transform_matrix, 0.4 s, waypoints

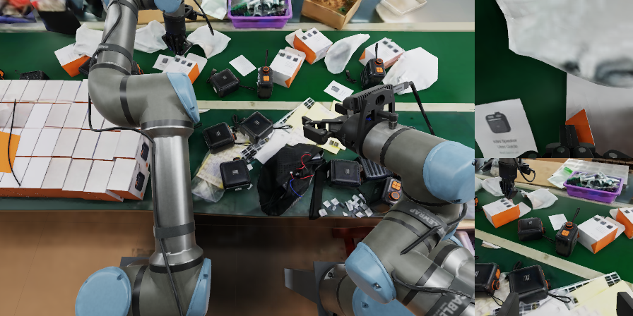R 409 -176 266, 74 34 -58, 42 -91 -1, 88. L 836 277 27, -22 10 -97, -42 -91 0, 2. Camera 76 8 752, 40 2 -92, 2 -100 -2
right matrix: 0.529 0.417 0.739 0.409 0.238 -0.909 0.342 -0.176 0.815 -0.005 -0.580 0.266; gripper: 0.088
left matrix: 0.880 -0.420 -0.222 0.836 -0.407 -0.908 0.102 0.277 -0.244 0.001 -0.970 0.027; gripper: 0.002

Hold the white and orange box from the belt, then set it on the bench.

right matrix: 0.529 0.417 0.739 0.409 0.238 -0.909 0.342 -0.176 0.814 -0.005 -0.580 0.266
left matrix: 0.892 -0.415 -0.179 0.829 -0.406 -0.910 0.085 0.280 -0.198 -0.003 -0.980 0.042; gripper: 0.000
